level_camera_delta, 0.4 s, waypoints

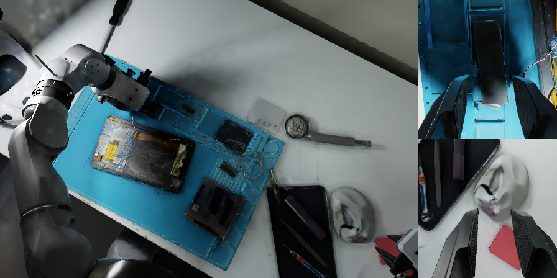R 316 752 -45, -40 81 43, 75 1 67, 27. L -158 839 248, 34 93 -11, -51 9 -86, 37. Camera 861, 0 98 19, 100 0 0

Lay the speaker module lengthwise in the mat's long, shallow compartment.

R500501500501500500499 L495475500500500499499
